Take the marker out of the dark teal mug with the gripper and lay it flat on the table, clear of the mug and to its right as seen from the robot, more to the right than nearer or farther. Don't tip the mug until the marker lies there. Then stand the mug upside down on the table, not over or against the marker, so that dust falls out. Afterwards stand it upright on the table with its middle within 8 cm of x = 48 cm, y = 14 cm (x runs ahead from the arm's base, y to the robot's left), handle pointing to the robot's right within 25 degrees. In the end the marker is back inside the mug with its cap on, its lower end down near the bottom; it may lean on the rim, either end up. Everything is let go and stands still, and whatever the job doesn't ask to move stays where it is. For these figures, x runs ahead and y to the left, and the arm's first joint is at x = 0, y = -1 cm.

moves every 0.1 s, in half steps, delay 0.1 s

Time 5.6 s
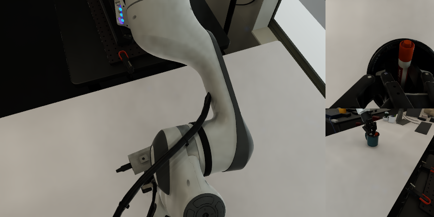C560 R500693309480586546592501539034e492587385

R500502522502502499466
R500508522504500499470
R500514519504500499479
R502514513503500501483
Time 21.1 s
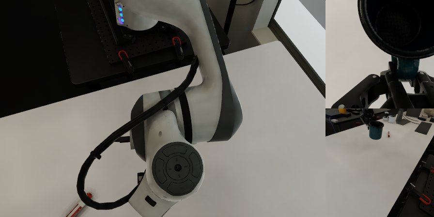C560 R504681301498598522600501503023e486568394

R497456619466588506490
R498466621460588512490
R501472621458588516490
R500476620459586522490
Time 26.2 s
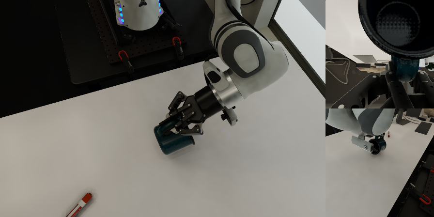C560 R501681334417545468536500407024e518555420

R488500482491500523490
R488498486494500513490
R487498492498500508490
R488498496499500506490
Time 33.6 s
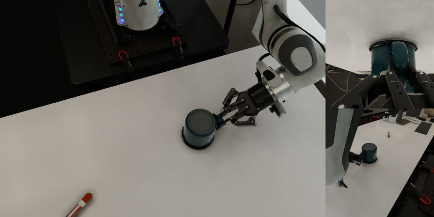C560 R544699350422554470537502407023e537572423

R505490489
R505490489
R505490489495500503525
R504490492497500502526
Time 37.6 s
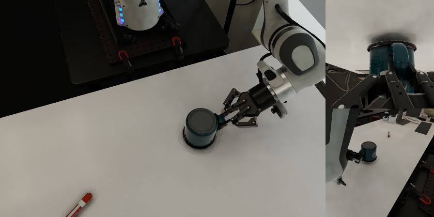C560 R544694348422555470536500407023e536569426

R507368522501500497490
R525386538506500487490
R537406552509500477490
R545436561516500463490
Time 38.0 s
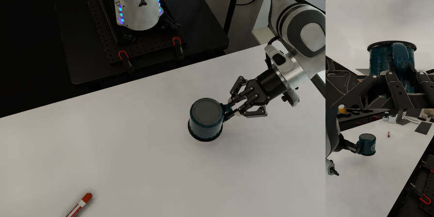C560 R547681349426560471536500407023e530560429

R551460562521500448490
R549478559525500436490
R544486555528500429490
R540488553529500428490
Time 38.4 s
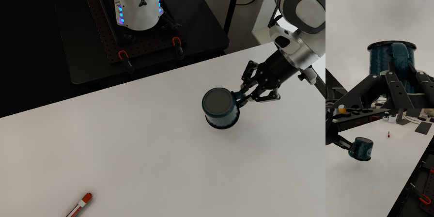C560 R557677358446581479536500407023e520550433

R538488554528500429490
R533488550523500437490
R531488547520498446490
R523490538514498460490
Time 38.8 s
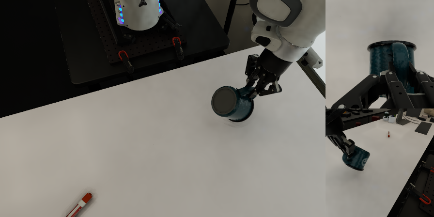C560 R564678364479598493536500407023e508543434

R517490529510498472490
R512490521506500484490
R507488514504500492490
R507488510
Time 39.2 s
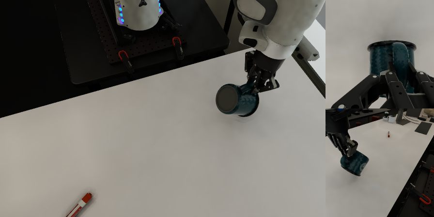C560 R566678367494600498536500407023e504540435

R506488506
R505488504
R505488504
R504490502
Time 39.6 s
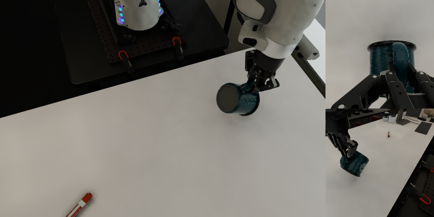C560 R567678368495600498536500407023e504540435

R502492503
R499496503
R497498502
R495500503
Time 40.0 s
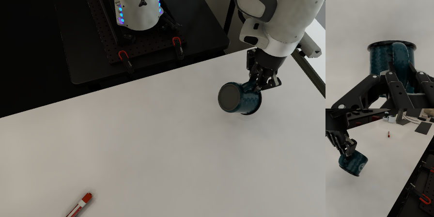C560 R567676368496600498536500407023e503540435

R497502502
hold
hold
hold
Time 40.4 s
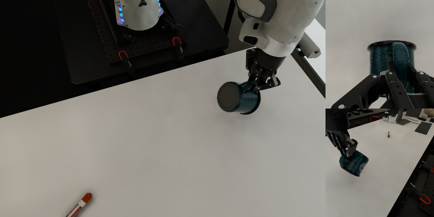C560 R567677368495600499536501407023e503540435

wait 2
R502500499503500493490
R502502499505500485490
R501506497510500467490
R499510496516500451490
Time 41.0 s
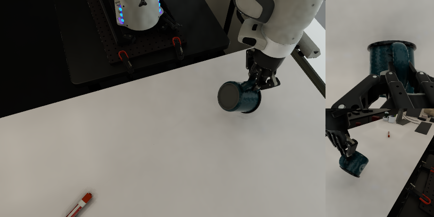C560 R568677369499600502536502407023e502540435

R494514494518500440490
R489510491513500451490
R488512489513502443490
R494514492517502439490
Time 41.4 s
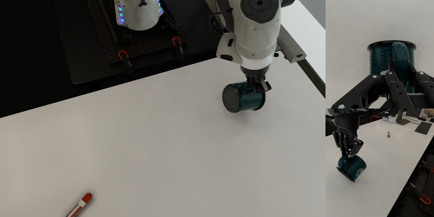C560 R568678369531594515537503407023e498540432

R498512494515502450490
R493520490519502442490
R492524488523502437490
R490528485528502429490
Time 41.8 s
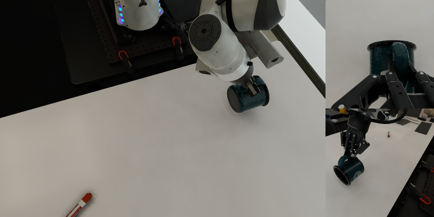C560 R567678370555580522537500407023e495541427

R474534472526502435490
R460538462525504440490
R444542455522504454490
R433546453521502462490
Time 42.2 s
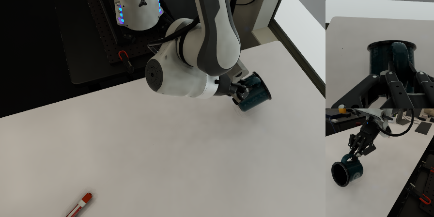C560 R563679369579553531538498407023e489547415

R425550456517502475490
R420554459513500484490
R419562467511498498490
R417566473509496506490
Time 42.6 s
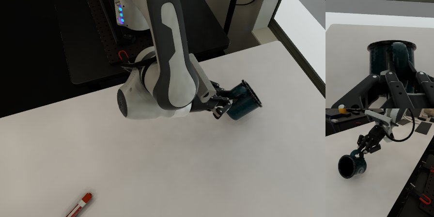C560 R552682362587539530535496406023e483555404

R422572480506496513490
R423582481505494518490
R426598486503496522490
R428608490502496525490
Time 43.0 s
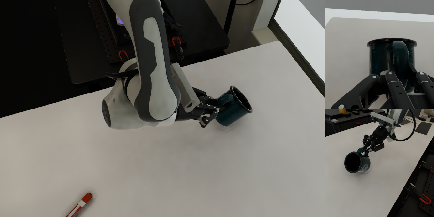C560 R544685357587539530535495406024e480559400

R439610495504496524490
R447612499504496524490
R456608505504496524490
R463606510504496524490
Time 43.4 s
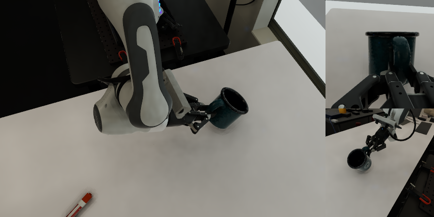C560 R538690354586542529534495406024e479561398

R468598514505496523490
R472590516506496520490
R476580518506494520490
R476574518505494518490
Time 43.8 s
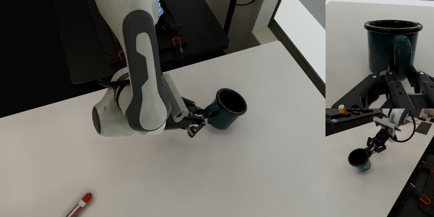C560 R537694353585544528534495406024e479563397

R478570517505494518490
R479568519507494517490
R485558517507496514490
R489540512507498510490
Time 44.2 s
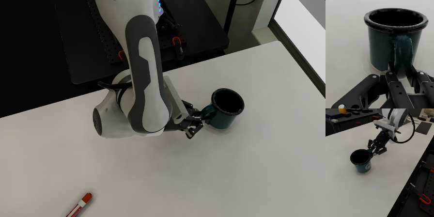C560 R535699354583548530536496407024e480565396

R493518504504500507490
R496500498
R498494497
R498496497
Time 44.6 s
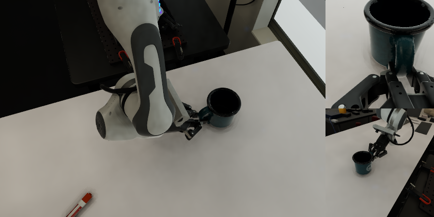C560 R534703356581550532537499407023e481567394

R496496498
R496496498
R496496498
R496496498
R496496498
R496496498
R496496498
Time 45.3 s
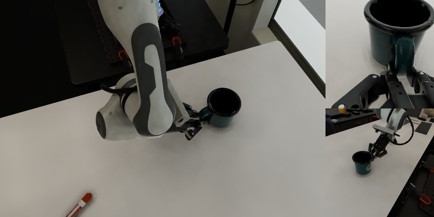C560 R534703356580550532537500407023e481567394

R496496498500502500525
R496496498500502500525
R496494498500502500525
R503490501501500497517
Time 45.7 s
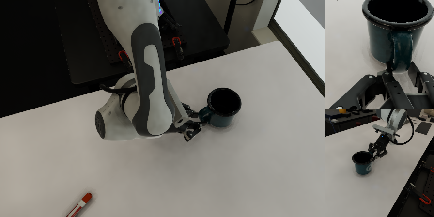C560 R533704355580551531536501407040e481567394

R501484502499500496508
R497480499
R480472492499498498500
R463466484497498499500
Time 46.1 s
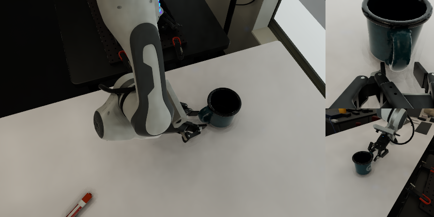C560 R532704354580552531536500407048e481566394

R436460468493494507492
R416456457487490513492
R395456435479486526495
R383458421473482535500
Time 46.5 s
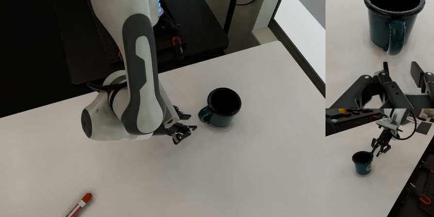C560 R522701350575558530538498408040e480563397

R372468407464478548500
R369476399458476556500
R369484395454474561500
R370488394453472562500
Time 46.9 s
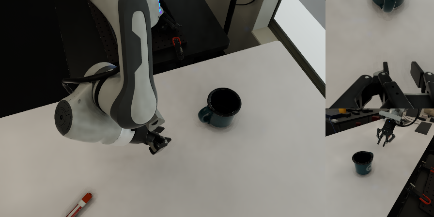C560 R501696335555580522548491413040e480558401

R367490393454470564500
R363492394455470563500
R360494393455472563500
R360496393455472563500
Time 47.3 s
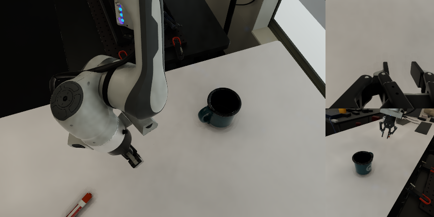C560 R479694317522598503563489423040e484555404

R367500403459472561500
R375508412462474559500
R395514428469478551500
R409516438474480544500
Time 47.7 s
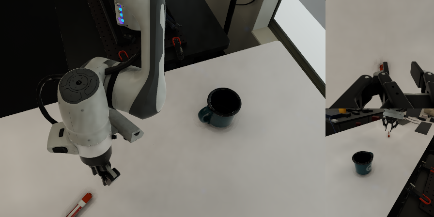C560 R459690301492598480574492433040e488557403

R434518455483484533500
R450516468489488524500
R471516481495492515500
R484512487499494510500
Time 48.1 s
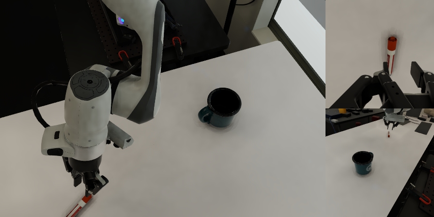C560 R449691295478592468579497438040e491562399

R493512493502496506500
R496512493503496505500
R495514496503496505500
R495514496503496505500
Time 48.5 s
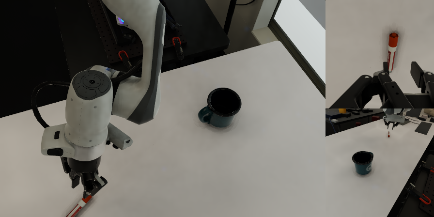C560 R448691294476591467579498439040e492563399

R494514494
R494510494
R497506495
hold
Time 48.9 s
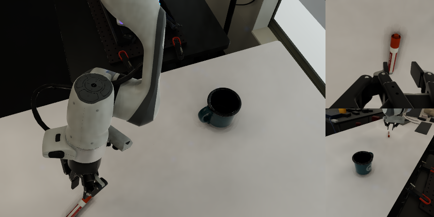C560 R447693294475591467580501440040e492564398

hold
hold
hold
hold
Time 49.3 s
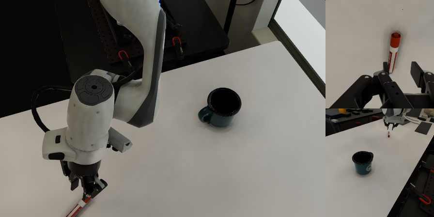C560 R447693293475591467580501440040e492565397

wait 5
R500506500
R497514499
R493536493501502497500
R489556483501504497500
R485576474
R482588466500506500500
R483584463
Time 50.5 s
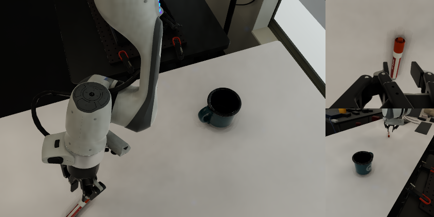C560 R446699293475592469579501439040e491568395

R485574462
R492556467
R495540470
R498522475494500499500
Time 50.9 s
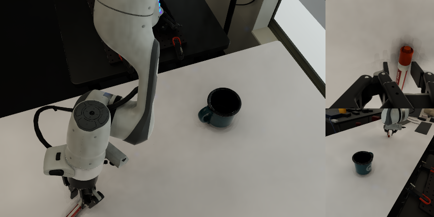C560 R443708291474592471578502437040e489576390

R501512480494500499500
R503506483494498499500
R505506485
R504506488
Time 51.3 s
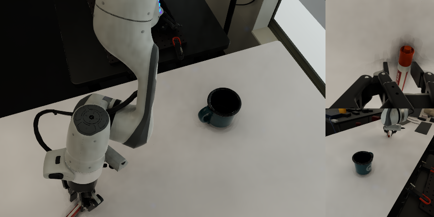C560 R443709289474592471578502437040e489578389

R503506491
R502506492496500498460
R501506494497500499460
R499504496497500499464
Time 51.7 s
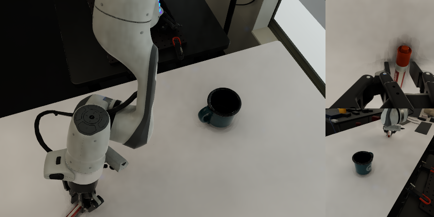C560 R443710288474592469578501437032e488578388

R501500497500500500473
R501500502500500500482
R501500502500500500484
R501500502500500500484
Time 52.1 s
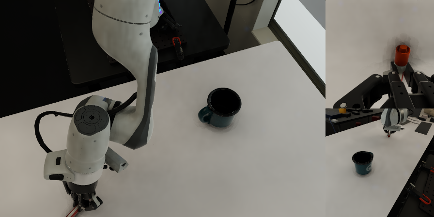C560 R443710288474591468578500437017e488578388

R501500502500500500484
R501494502
R501486502
R507472507502498499490
R515456512503498498490
R534436526509496496490
R553422544516492495490
R578412571523488492490
R595408593529486490490
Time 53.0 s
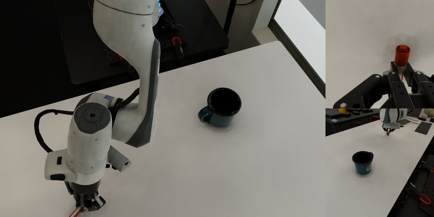C560 R448705287477592470579500439017e489574391

R615412616536484486490
R626418630541482485490
R632424638542480484490
R636428640542480484490
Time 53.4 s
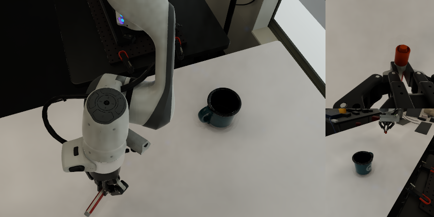C560 R465695297484597483583504445017e492562399

R636432640541480482490e505420583
R634432637539480484490
R632434635539480484490
R634434634541480482490
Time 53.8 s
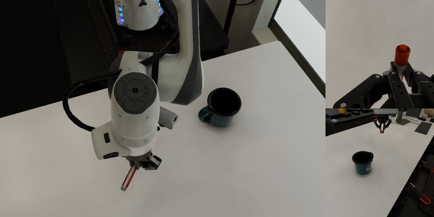C560 R486686313493600501589507454017e494553408

R633436633541480482490
R631436629540480481490
R630436625540482481490
R630434620540482481490
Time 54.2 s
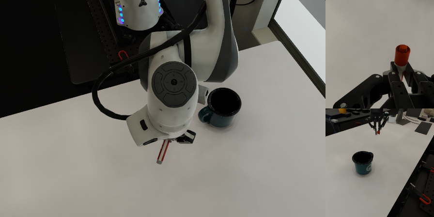C560 R507678330500598520593507465017e495548415

R629434616539482484490
R631434612539482484490
R623436606538482485490
R615440599536482486490
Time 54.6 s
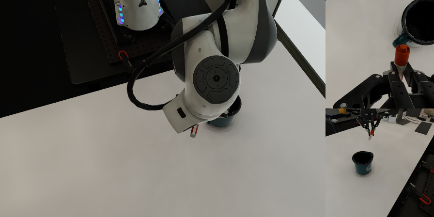C560 R528670346506592539597504475017e497546418

R593448583530486487490
R577456569527488490490
R553468551522492493490
R535478539518494495490
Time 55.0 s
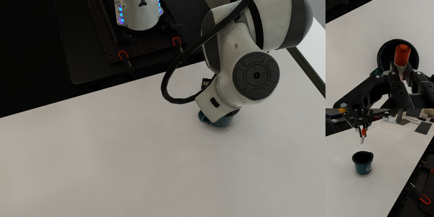C560 R544663357509586551599500483017e499547419

R518486524513496498490
R507492517510498501490
R502494513507498500490
R500494512507500500490
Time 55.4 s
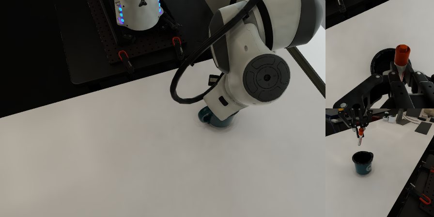C560 R547662360509583554599499485017e500547419

R500492512507500500490
R499492513506500501490
R498492508
R499496506
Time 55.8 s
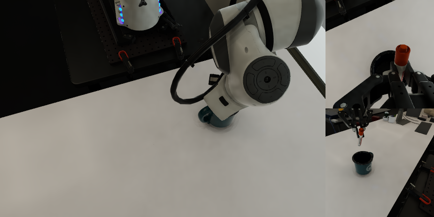C560 R547662361509582556599499485017e501547418

R499498503
hold
hold
hold
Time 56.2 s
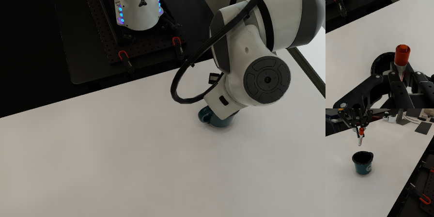C560 R547661361509582557599500485017e501547418

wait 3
R499502506
R500504512
R503508527
R506512542
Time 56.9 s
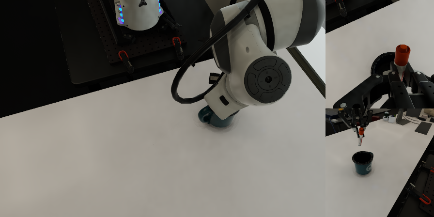C560 R548661361509582557599500485017e501547419

R505526552
R506536556
R503554544
R499568532
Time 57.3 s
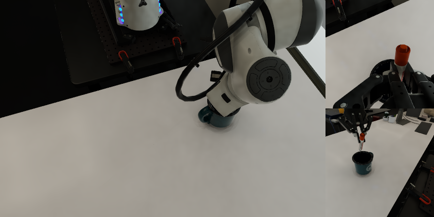C560 R549666367508581559599501486017e502548419

R495584515
R496598501
R496602493
R498600489
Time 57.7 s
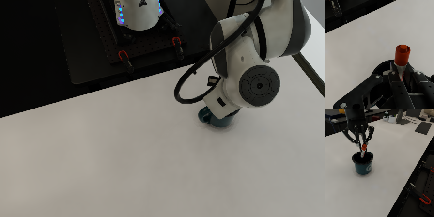C560 R549678369508581558599502484017e505550417

R498582489
R501564487
R505540485
R506526487
